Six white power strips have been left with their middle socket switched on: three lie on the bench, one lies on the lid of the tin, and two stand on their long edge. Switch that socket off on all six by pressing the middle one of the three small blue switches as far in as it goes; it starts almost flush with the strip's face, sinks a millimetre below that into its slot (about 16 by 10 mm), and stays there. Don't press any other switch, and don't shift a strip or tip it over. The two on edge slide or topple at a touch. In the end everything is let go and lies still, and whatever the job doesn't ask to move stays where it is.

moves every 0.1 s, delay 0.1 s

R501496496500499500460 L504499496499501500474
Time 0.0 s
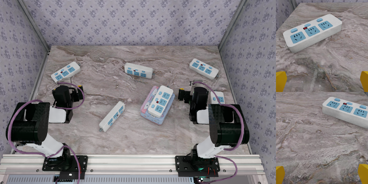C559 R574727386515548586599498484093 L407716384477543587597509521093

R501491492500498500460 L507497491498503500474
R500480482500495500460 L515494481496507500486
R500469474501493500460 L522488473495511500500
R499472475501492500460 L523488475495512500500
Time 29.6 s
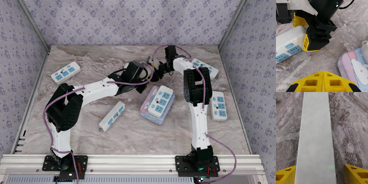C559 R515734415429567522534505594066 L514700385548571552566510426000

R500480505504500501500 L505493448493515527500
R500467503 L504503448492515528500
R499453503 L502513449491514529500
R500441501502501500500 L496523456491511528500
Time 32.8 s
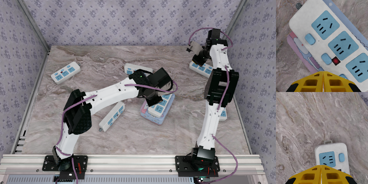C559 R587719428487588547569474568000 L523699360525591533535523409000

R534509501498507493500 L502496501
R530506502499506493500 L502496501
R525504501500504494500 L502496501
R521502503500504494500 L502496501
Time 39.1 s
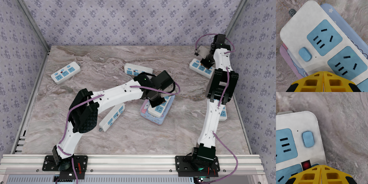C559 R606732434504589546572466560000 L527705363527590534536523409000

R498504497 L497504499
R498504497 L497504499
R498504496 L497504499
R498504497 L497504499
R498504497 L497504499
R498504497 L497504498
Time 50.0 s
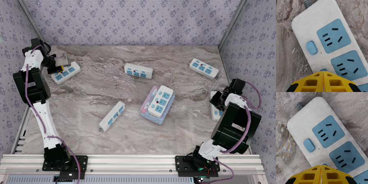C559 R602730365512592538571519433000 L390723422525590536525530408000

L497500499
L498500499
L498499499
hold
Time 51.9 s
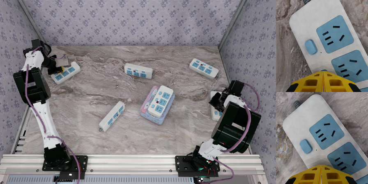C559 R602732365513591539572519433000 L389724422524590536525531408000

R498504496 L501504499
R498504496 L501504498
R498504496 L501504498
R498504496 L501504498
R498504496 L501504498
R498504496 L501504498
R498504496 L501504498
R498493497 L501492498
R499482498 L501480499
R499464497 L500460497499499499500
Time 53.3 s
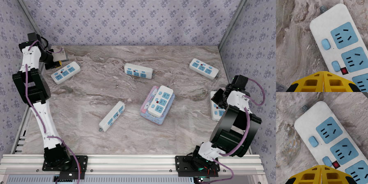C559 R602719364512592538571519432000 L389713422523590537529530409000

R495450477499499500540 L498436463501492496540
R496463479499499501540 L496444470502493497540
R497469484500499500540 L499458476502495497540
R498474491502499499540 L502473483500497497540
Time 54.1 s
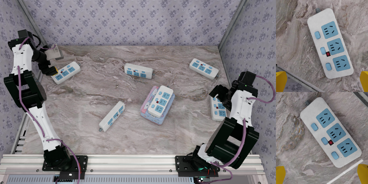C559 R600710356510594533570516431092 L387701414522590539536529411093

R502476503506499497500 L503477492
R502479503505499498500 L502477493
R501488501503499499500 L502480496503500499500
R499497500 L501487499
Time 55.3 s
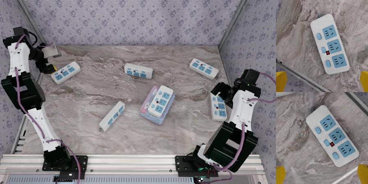C559 R600704357512592537572518433092 L388694412523588541537531412093

L500505501
L500505501
L500505501
L500505501
L500505501
L500505501
L500504501
L500504501
L500503501
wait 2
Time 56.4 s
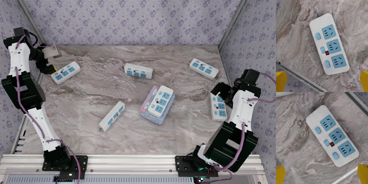C559 R600704357512592537572518433092 L388695412523589540537530412093

hold
hold
hold
hold
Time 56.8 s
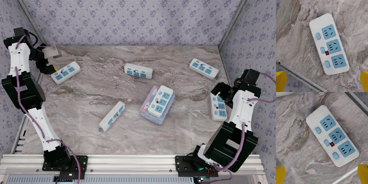C559 R600704357512592537572518433092 L388695412524589540537530412093

done
